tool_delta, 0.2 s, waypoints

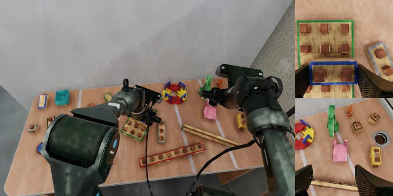R 252 457 329, 13 85 51, 97 0 -25, 60. L -19 609 350, 11 97 23, 90 0 -44, 63. Camera 657, 0 80 60, 100 0 0

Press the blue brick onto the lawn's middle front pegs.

R500500501500500500501 L500498501500499499465
